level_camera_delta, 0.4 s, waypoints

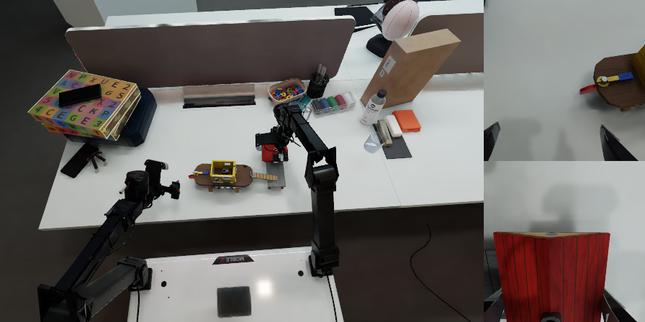R 129 925 578, -18 98 0, -1 0 100, 80. L -281 840 410, 18 65 73, 97 1 -24, 87. Camera 981, -1 87 50, 100 1 0

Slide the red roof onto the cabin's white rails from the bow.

R498478500500501501488 L500500500500501501501
